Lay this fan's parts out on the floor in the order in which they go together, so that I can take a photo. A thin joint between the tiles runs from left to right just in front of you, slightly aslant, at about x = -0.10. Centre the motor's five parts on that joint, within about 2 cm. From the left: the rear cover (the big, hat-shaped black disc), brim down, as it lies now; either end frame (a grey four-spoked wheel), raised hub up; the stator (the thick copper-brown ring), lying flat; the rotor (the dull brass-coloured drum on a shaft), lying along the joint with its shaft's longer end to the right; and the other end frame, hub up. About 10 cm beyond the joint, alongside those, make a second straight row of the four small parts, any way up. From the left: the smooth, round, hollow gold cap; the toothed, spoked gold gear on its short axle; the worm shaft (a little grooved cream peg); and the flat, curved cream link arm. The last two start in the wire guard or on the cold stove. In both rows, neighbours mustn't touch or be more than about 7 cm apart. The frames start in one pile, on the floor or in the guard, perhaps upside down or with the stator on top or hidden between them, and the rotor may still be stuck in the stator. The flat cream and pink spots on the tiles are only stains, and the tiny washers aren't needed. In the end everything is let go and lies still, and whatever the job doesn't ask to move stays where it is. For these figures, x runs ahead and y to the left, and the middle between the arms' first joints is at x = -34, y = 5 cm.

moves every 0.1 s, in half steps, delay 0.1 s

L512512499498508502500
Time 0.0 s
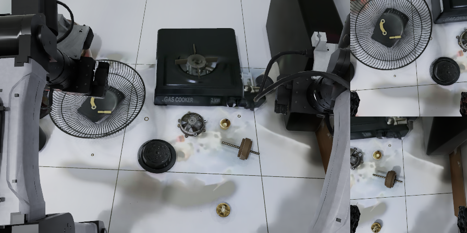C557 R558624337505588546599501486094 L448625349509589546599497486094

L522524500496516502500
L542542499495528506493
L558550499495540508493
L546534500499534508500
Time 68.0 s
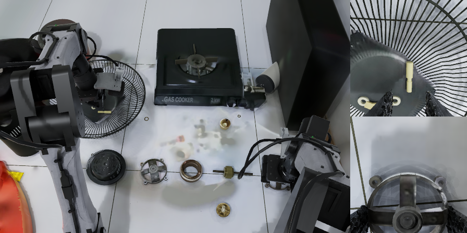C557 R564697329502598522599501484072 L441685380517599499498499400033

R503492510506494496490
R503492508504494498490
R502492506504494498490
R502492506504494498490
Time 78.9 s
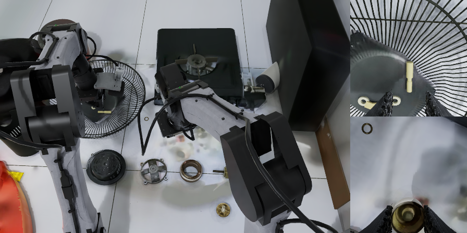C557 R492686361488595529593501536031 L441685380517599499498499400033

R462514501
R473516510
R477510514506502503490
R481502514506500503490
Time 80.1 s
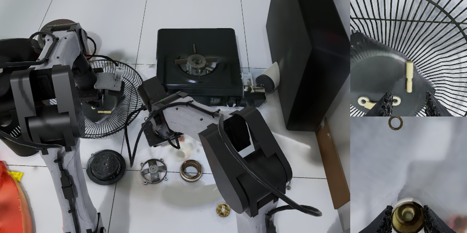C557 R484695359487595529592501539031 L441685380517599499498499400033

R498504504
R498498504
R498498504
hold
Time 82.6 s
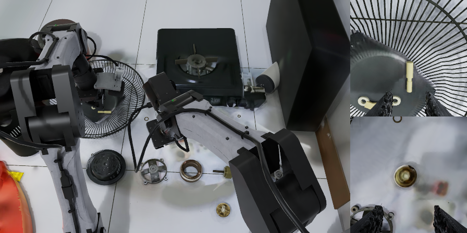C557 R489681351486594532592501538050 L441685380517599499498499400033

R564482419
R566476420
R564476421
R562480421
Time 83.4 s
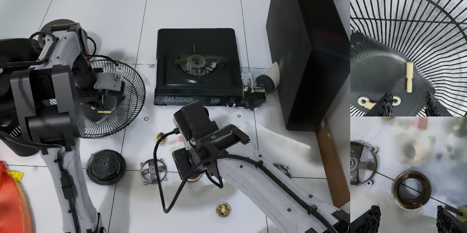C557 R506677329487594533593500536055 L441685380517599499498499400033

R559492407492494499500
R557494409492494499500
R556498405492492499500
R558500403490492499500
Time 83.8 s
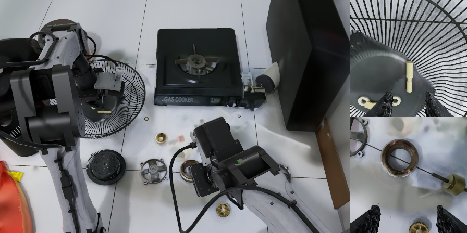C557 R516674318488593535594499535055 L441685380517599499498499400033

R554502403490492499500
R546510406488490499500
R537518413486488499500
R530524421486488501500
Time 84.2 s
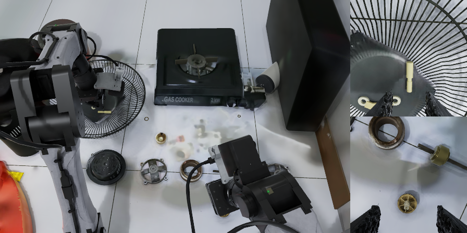C557 R524673309490593536594497534055 L441685380517599499498499400033

R523522432488488503500
R508526451488488503500
R495528466490488505500
R490530477490488505500
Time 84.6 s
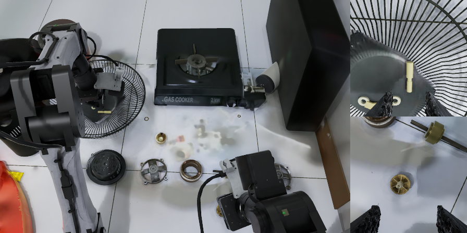C557 R529675303491593535594497534055 L441685380517599499498499400033

R489528483494490504500
R487520489497490506500
R486518495498492506500
R486516499501492508500
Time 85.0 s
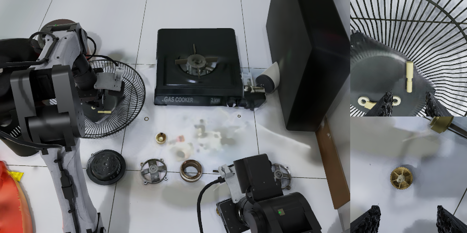C557 R529679302491595531594497535055 L441685380517599499498499400033

R486516499501492508500
R486512499501492508500
R486506499503492508500
R486504497503492508500
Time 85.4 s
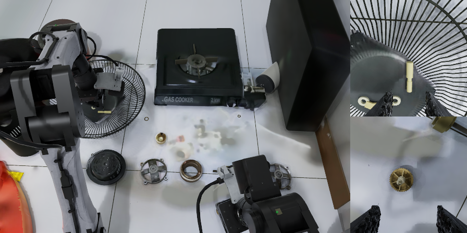C557 R529680302491595531594497535055 L441685380517599499498499400033

R488504495501492508500
R488502495501492508500
R488502495501492508500
R488502495501492508500
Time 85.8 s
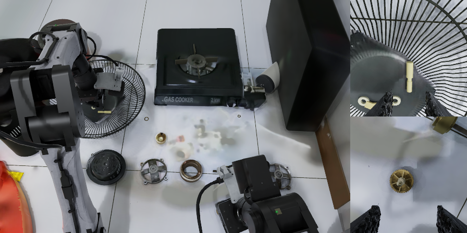C557 R529681302491595531594497535055 L441685380517599499498499400033

R488502495501492508500
R488502495500494506500
R488502495500494506500
R488502495500494506500
R490502495500494506500
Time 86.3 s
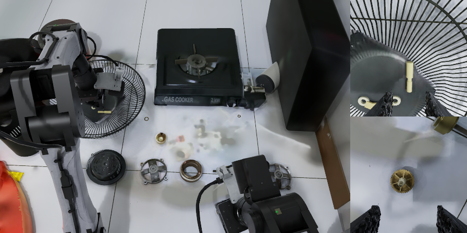C557 R528681302490595531593498536055 L441685380517599499498499400033

R490502495500496506500
R492502497500496506500
R492502497500496506500
R492502497500496506500
R490502495500496506500
R490502495500496506500
R490502495500496506500
R492502495500496506500
R492502495500496506500
R488522499500496506500
R484542501500496506500
R481556508500496506500
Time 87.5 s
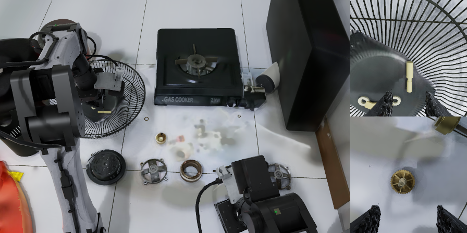C557 R528682302490595531593498537055 L441685380517599499498499400033

R481550516503498508500
R482536522505500508500
R484528523507500507500
R484522521507500507500
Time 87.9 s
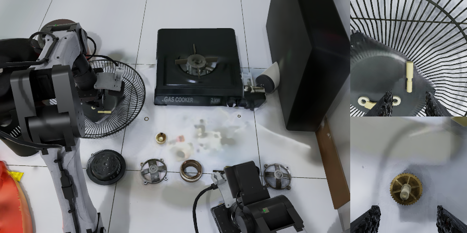C557 R527691303490595529592498538055 L441685380517599499498499400033

R485520517507500507500
R487516513505500508500
R487514511505500508500
R489514509504500506500
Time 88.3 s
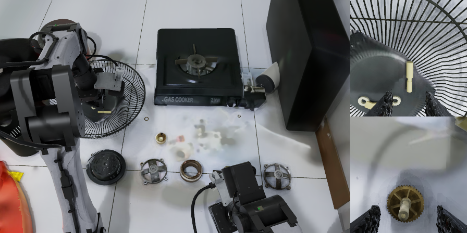C557 R526695305490595530593498538055 L441685380517599499498499400033

R489514507502500506500
R488510505502500506500
R490506505
R492504503
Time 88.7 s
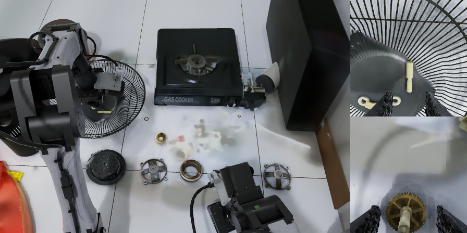C557 R526697306489595531593498538055 L441685380517599499498499400033

R492504501
R494504498500498504460
R494504497500498504460
R494504497500498504465
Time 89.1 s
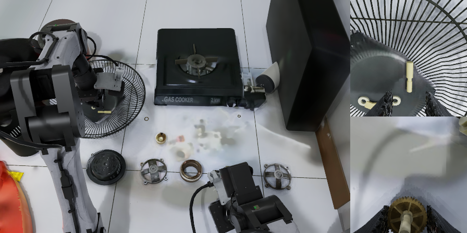C557 R525697307489594532593498538034 L441685380517599499498499400033

R494504497500498504468
R494502497500498504468
R494502497500498504468
R494502497
R494502497
R496502496
R494502497
R494502497
R494502497
R494502497
R496502496
R496502496
R496504494
R496504494
R496504494
R496504494
R496476494
R495448492500498504490
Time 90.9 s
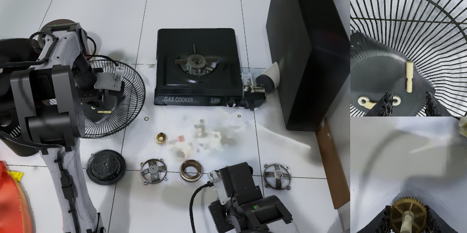C557 R525697307489594532593498538033 L441685380517599499498499400033

R490414505
R486384521
R477404542
R472440548492500501490
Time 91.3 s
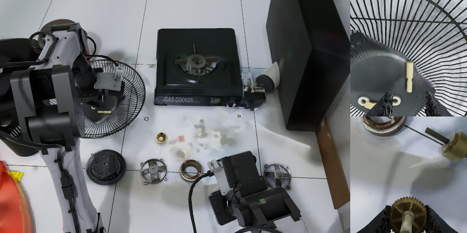C557 R523684311487592536593499538033 L441685380517599499498499400033

R470472549488500499490
R467478563
R463476581
R459472592510502505490
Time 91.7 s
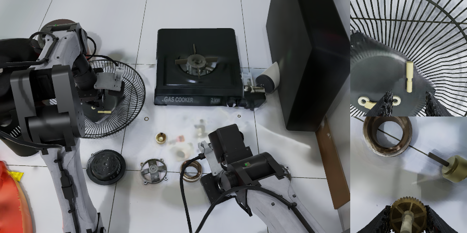C557 R519682318489596526592500539033 L441685380517599499498499400033

R458478598510502505490
R456480600510502505490
R458482600510502503490
R458484600510502503490
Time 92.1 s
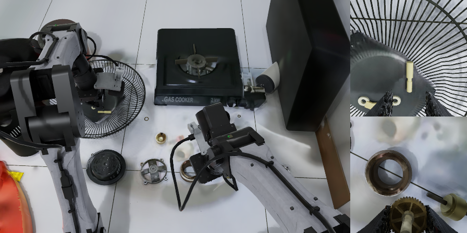C557 R514682330489596526592500539033 L441685380517599499498499400033

R458486600508502503490
R460490598508504503490
R460494596508502503490
R460498594508502503490
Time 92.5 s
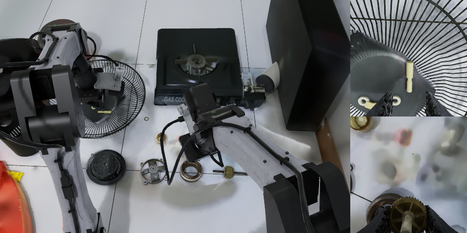C557 R507684345488596527592501539033 L441685380517599499498499400033

R461498591506502502490
R470514571506502502490
R480524550506502502490
R488532531506502502490
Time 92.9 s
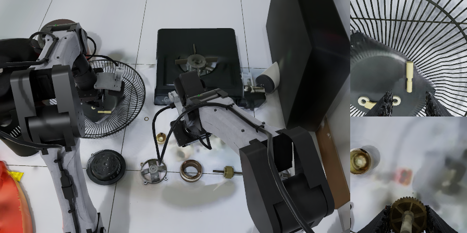C557 R503687355488595528592501539033 L441685380517599499498499400032

R490532527
R493526519
R497526512
R497524508
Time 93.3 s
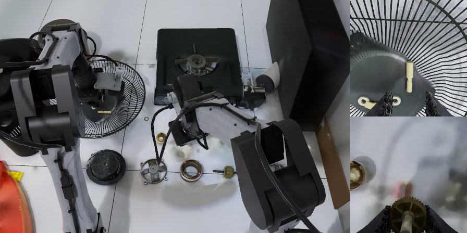C557 R502691358487595530592501539033 L441685380517599499498499400032

R498524506
R498526504
R500522504
R500522504
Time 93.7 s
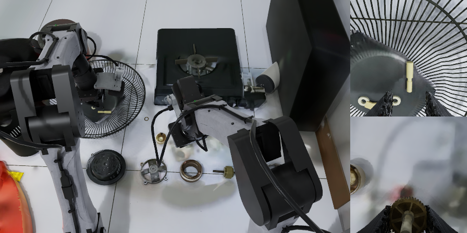C557 R502694358487594530592501539033 L441685380517599499498499400032

R500522504
R500520502
R500514502
R500510502
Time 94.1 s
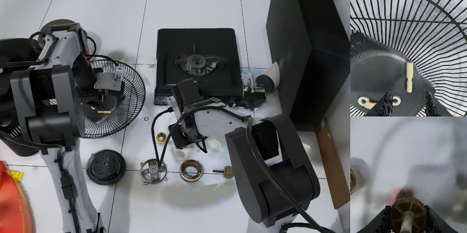C557 R502696358487594530592501539033 L441685380517599499498499400032

R500508502
R500508502
R500508500
R500508500
R500510500
R500510500
R500510500
R502510500
R502510500
R502508500
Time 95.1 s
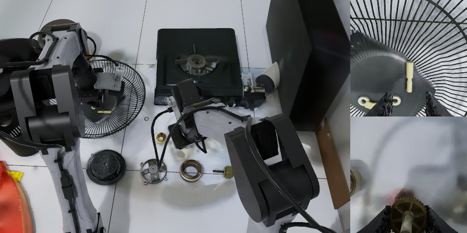C557 R501696359486594531592501539033 L441685380517599499498499400032

R502506500
R502504502
R502504502
hold
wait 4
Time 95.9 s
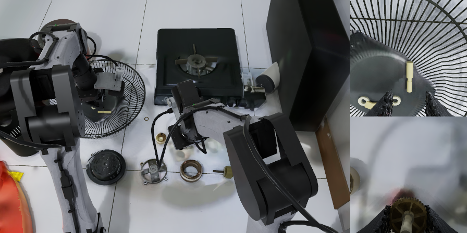C557 R501697358487595530592501539033 L441685380517599499498499400032

hold
L500516500
L500530502
L500532500
L500536502
L500536506
L502538506
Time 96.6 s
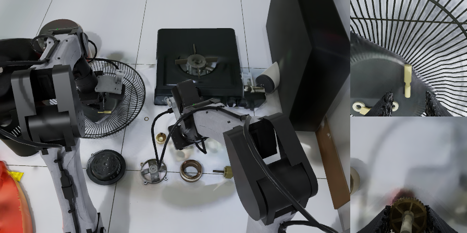C557 R501697358487595530592501538033 L441688380517599499498499400032

L502538504
L502536502
L502534502
L502534504
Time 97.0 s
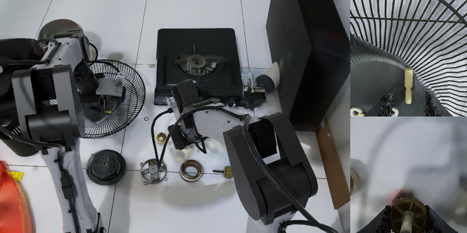C557 R501697358487595530592501538033 L441690380517599500498500400032

L502534502
L502536500
L502538498
L502536498
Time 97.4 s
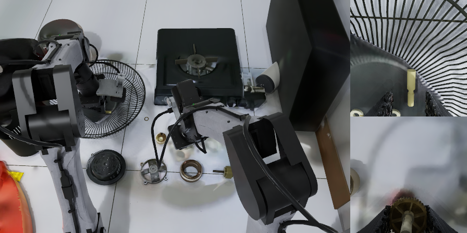C557 R501697359487595530592501538033 L441691381517599501498501400032

L502532498
L502530498
L502530498
L502530496
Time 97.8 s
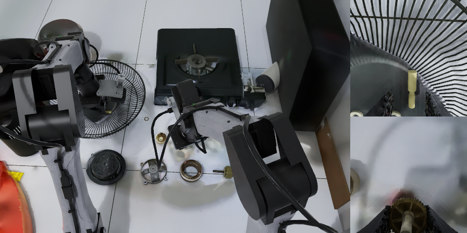C557 R501697359487595530592501538033 L441692381517599502498502400032

L502530496
L502530496
L504530496
L504530496494498500500
L502526496
L502520498
L502518498
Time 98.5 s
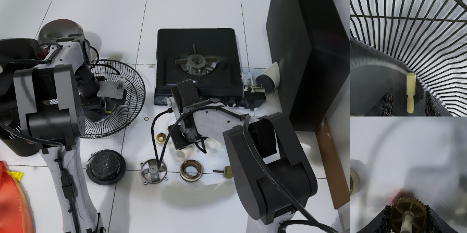C557 R501697359487595530592501538033 L441693381517599501498501400032

L502518498
L502518498
L502518498
L502518498
L502518498
L502518498
L502516498
L502510498
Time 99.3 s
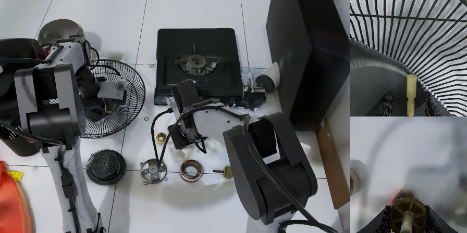C557 R501697359487595530592501538033 L441695381517599500499500400032

L502504498
L502504498
L502504498
L502504498
L502504498
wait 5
L502502498500502500468
L502502498500502500468
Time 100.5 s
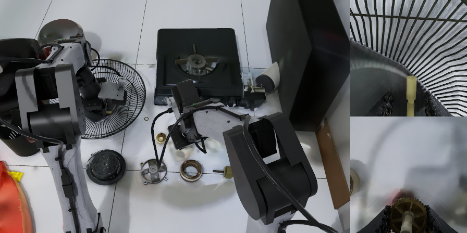C557 R501697359487595530592501538033 L441695381517599499499499400023

L500502502502502500487
L500502500500500500494
L500502500500500500494
L500502500500500500494
R500500498500500500520 L500472500
R500500498500500500520 L500442500502500500494
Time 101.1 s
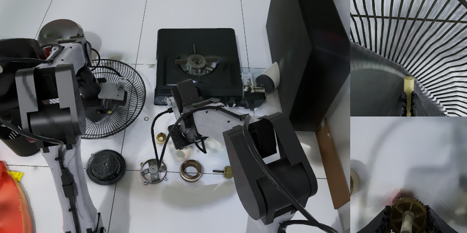C557 R501697359487595530592501538033 L441695380517599499499499400007

R500498498500500500518 L500430500
L511406493504494500494
L519388488504486500494
R500496500 L527378484504480500494
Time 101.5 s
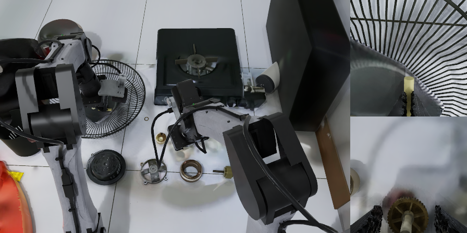C557 R501697359487595530592501538052 L442692380517599498500498400007

R500478498 L543378484508468499494
R500458498 L556392477508456499494
R504430496 L562418473504452498494
R507408493502502500500 L560442469502452498494
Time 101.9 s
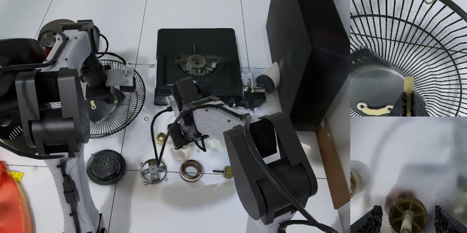C557 R501695359487595529592501538052 L450680379516599502513500401007

R511396489 L548458474500452498494
R523392482506506500500 L545464480504452498494
R536398473506510500500 L545460490508454499494
R545408466504514498500 L548458496512456499494
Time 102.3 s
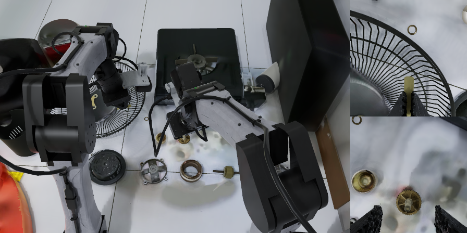C557 R501682359486594531592501538052 L460680373516599499532494406007

R558408467506518498500 L550458498514456501494
R562410469508520497500 L550462498514454499494
R563412467510520497500 L548464500514454499494
R563412467512520499500 L548462502516454499494
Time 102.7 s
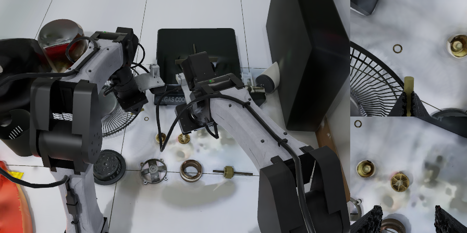C557 R507669356488593535595501532052 L470680370515599501549494413007

R563412467512520499500 L548462502516454499494
R564412469512520497500 L550460502516454499494
R562412469512522497500 L550458502516454499494
R562414467512522497500 L550460504516452497494
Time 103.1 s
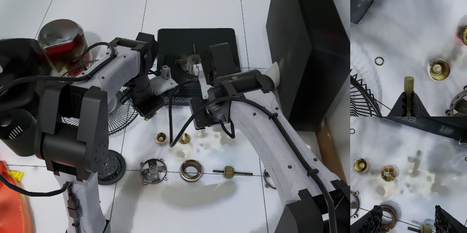C557 R515657352490591541597500523052 L479681367512599503564495423007

R563416465512522497500 L548460502516454497494
R565416463512522497500 L548462502516452497494
R563416463512520497500 L550462502518452497494
R561418461512520497500 L550462502518454497494
